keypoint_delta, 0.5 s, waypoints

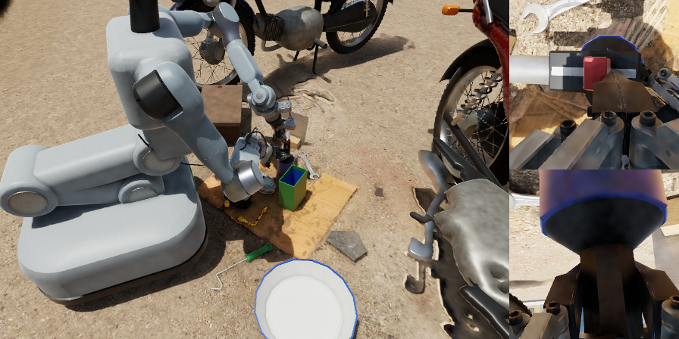R 157 989 1097, 65 56 52, -60 -4 80, 33. L 145 909 1077, 37 92 15, -7 19 -98, 0. Camera 1109, 0 71 71, 100 0 0

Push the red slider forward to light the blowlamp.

R500500500480499526520501474 L503498518501499503500499503
